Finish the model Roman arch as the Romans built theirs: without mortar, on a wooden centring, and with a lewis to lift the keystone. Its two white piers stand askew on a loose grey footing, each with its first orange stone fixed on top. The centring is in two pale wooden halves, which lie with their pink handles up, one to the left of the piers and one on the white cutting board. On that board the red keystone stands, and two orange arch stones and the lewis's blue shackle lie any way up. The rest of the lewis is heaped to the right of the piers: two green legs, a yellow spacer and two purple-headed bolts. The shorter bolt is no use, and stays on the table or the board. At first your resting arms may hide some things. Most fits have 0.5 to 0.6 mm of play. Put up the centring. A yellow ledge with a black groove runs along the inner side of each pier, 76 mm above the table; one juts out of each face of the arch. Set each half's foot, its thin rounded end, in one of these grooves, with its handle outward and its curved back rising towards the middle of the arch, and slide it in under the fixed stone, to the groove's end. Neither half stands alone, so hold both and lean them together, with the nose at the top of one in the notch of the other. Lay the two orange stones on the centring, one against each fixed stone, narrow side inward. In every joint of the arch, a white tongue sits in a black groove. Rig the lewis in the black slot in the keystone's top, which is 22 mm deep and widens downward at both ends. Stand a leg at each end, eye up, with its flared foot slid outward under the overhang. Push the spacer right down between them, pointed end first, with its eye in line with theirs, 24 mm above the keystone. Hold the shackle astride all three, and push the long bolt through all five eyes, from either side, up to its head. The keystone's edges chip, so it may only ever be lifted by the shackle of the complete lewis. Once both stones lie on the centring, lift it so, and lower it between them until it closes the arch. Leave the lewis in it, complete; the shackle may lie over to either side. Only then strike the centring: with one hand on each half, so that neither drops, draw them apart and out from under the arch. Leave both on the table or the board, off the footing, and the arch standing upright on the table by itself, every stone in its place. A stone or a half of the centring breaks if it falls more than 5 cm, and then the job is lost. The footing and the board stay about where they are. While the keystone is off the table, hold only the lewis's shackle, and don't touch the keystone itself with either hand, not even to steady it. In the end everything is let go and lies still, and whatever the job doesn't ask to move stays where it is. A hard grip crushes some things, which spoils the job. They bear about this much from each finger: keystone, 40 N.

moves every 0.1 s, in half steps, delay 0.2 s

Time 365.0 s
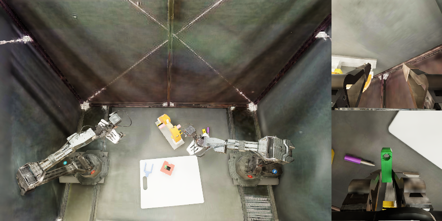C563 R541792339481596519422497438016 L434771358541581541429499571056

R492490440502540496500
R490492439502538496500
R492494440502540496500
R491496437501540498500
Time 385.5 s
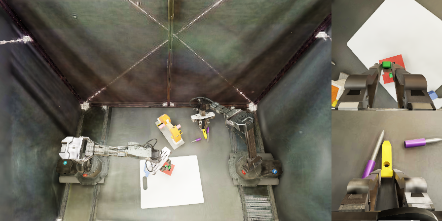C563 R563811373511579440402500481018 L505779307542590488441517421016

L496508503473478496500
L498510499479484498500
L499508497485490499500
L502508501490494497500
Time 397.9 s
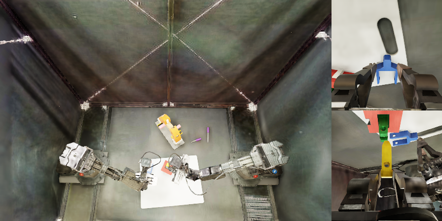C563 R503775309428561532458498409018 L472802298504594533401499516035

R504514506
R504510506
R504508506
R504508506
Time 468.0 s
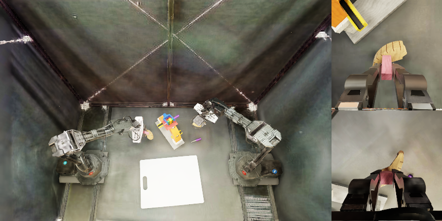C563 R558789381491600496579505439016 L468793361518598512492514401016

R527520504536486468490 L497502505498518541490
R524524505536484468490 L496504507497518543490
R520530505535484466490 L497502505497516543490
R515538505523488476490 L499500506499516542490
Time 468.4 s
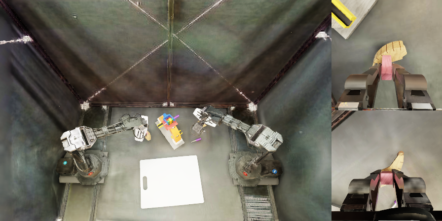C563 R562793381509598517583502444016 L467796362492599509478507403016

R509540504514490485490 L500500504500514540490
R509532504506496492490 L503496504500510527490
R508524506504498495490 L501500503500504513490
R505520504 L501502503502502505490
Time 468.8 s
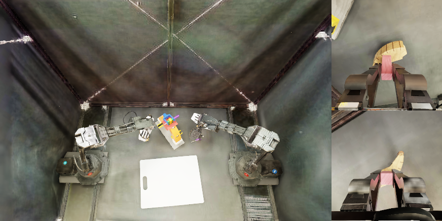C563 R563798381517594528585500448016 L466798362469595509469499405016

R503518504 L500502504
R503516504 L501504503502500501490
R503514504 L497506501
R504512502 L499506502
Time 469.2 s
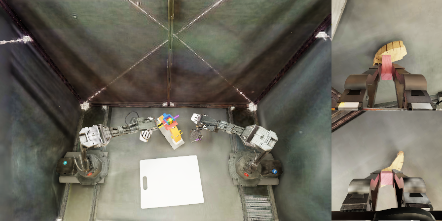C563 R562800381517594529585500448016 L466800362467594509468498405016

R504510500 L501506503
R506508501 L500504500
R504508500
R504508502
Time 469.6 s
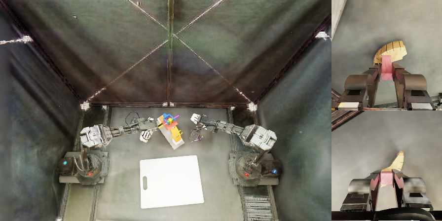C563 R562800382518594529585500448016 L466801362467594510467498406016

R504506502 L497502501
R506506501
R504504500 L497504501
hold
L497504501
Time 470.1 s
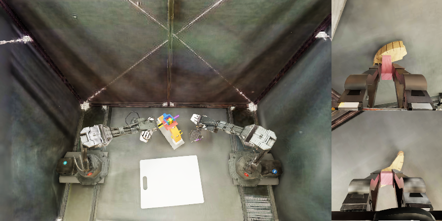C563 R562801382518594529586500449016 L466801362467594510467498406016

hold
L499504502
L499504502
hold
hold
hold
L499504502
L497504501
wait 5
L499504502
hold
R500500500499500502514 L497504501501500498514
R500502500499500502508 L499502502501500498507
R500500500500500500505
L497496501
L497496501
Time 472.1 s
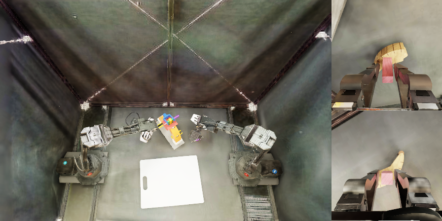C563 R562801382518594529586500449024 L466802362468594510467499406023

L496496503
L499496502
R502500501500500500506 L499496502501498498506
R499500502500500500506 L499496502500498500506
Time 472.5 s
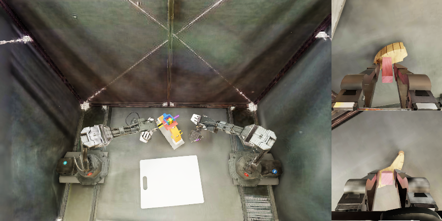C563 R562801382518594529586500449023 L466802362467594510467498406023

L498496504
L501496503
hold
hold
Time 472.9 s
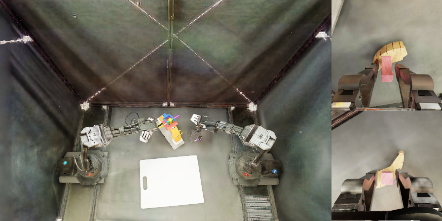C563 R562801382518594529586500449029 L466802362467594510468498405028

R500500500501500503507 L504498502501500498508
R502500501500500500507 L504498502501500498508
L502496501
L502496501
hold
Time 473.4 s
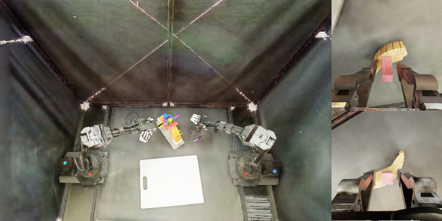C563 R562801382518594529586500449035 L466802362467594510468498405035

hold
R494478499503500504500 L511478501502500496500
R487458500504500506500 L520460501503500495500
R482438491504500506500 L524446496
R480428486 L523444489500502500500
R482436478500498500500 L520448486
